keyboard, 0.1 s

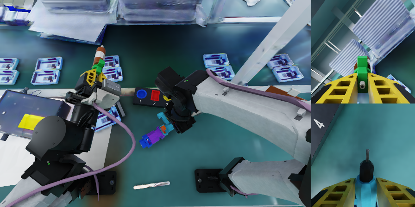R 72 537 166, -5 100 -2, 54 1 -84, 26. L -153 340 236, 12 -9 99, 71 71 -2, 11. Camera 590, 0 91 41, 100 0 0

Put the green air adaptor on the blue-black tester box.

R> f2 x19 L> x11
